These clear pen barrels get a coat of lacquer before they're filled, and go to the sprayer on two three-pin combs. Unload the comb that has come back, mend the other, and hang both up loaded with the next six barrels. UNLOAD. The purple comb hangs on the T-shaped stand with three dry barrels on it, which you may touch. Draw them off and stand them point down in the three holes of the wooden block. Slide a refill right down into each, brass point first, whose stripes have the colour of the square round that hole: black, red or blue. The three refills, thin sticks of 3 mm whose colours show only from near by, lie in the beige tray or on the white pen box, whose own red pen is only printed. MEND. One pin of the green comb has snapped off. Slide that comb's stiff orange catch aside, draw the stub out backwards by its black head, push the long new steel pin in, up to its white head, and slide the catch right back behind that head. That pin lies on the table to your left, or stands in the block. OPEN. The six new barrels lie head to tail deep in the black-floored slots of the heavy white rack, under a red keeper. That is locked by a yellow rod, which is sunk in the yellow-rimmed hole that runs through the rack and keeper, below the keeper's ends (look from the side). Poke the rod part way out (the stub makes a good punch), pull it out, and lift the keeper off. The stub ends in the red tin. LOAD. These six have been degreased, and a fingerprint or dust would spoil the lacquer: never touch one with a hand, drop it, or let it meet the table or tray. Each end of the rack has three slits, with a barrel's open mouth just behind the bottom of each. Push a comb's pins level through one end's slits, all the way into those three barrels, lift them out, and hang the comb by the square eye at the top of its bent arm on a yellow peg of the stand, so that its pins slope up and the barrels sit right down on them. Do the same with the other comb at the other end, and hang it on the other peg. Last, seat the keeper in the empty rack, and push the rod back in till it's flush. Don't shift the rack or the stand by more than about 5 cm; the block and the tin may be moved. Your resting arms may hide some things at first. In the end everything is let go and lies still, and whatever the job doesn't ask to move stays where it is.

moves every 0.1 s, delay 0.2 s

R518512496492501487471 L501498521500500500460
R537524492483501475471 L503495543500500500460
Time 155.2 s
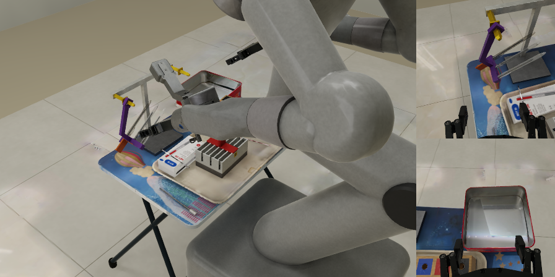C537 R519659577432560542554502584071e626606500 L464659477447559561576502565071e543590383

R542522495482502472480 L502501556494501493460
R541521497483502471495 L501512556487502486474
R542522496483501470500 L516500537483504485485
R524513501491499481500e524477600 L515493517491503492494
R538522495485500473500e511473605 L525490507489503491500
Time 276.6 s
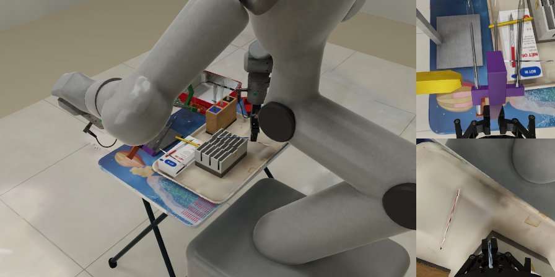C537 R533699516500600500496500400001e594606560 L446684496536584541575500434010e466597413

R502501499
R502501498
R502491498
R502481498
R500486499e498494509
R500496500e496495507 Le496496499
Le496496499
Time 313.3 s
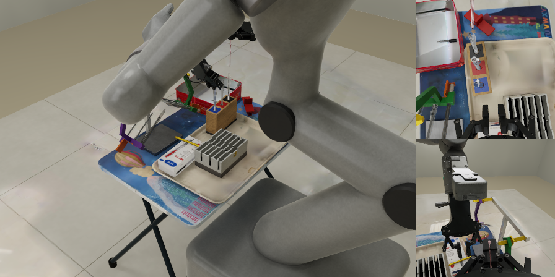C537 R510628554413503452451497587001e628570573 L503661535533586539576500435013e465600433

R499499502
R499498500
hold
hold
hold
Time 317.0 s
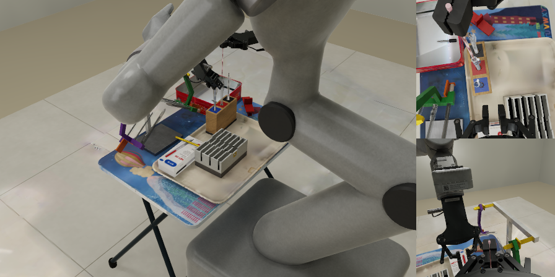C537 R507636552412500452452500588001e622583570 L503661535533586539576500435013e465600433

R501507502
R500509501
R499510501
R499511500
R499511501
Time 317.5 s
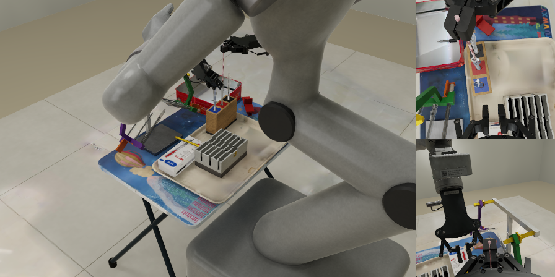C537 R508640552412500452452500588001e621585569 L503661535533586539576500435013e465600433

R499506501
hold
hold
hold
hold
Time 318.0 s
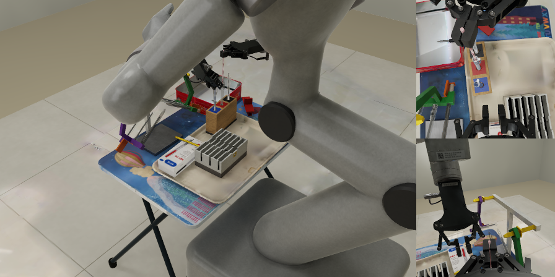C537 R508643553412500452452500588001e621588567 L503661535533586539576500435013e464599431

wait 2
R499509500500512500500 L491495485501500499500
R499518501500523500500 L481491471
R503523495498526499500 L478492461501500498531
R502522497498527500500 L481493461502500498531
R502522497498528500500 L481496459502500498521
R502523497498528500500 L482496459502500498505
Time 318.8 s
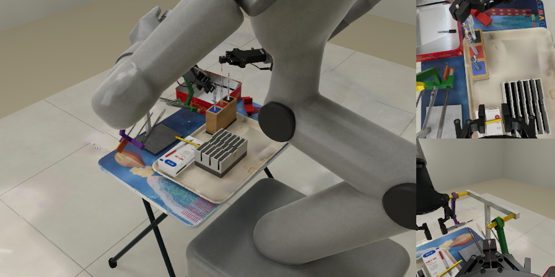C537 R507651555401500486486498599001e624592561 L494658522535584541576501435039e462593418

R502517496498516500500e505520467 L481497458501500498500
R501512497498505500500e501511481 L481497458501500498500
R501510503 L481497458501499498500
R501509501 L482497458501499498500
R500505501 L481497459501500498500
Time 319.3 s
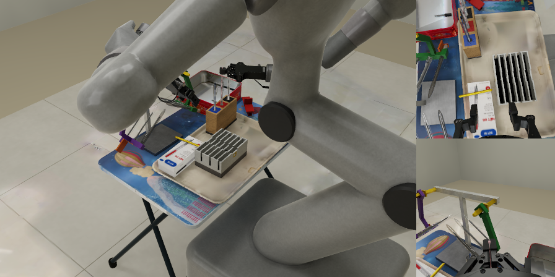C537 R507659554401500510510500599001e626600549 L484655502538582544576500435043e463580398

L480497459
R500500500500500500514 L480498458501500499500
R500500500500500500514 L480497458501500498500
R500488500500500500511 L488499474
R500476500 L496501490
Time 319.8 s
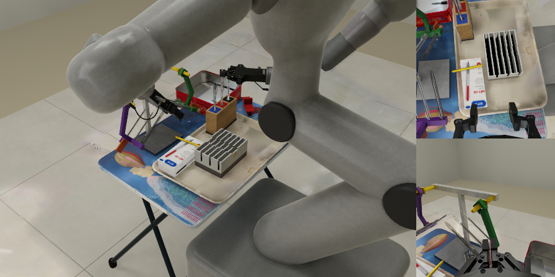C537 R507660554401500511511500599011e627598549 L474653482540579547575501434043e465566386

R511481507510498489500 L502500499
R521492512519495478500
R524504517523493474530e523453526
R521512516522491475530e513461521
R519517517521489476521
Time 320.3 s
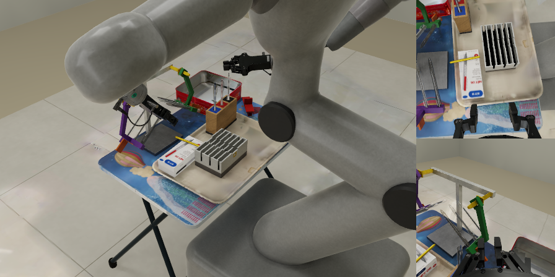C537 R513656558403523507502477597022e633586557 L473653480540579546575500434043e466562384

R517518517521487476506
R513518519520485476500
R511518518519483477500
R511519518518481478500
R511520518516480478500
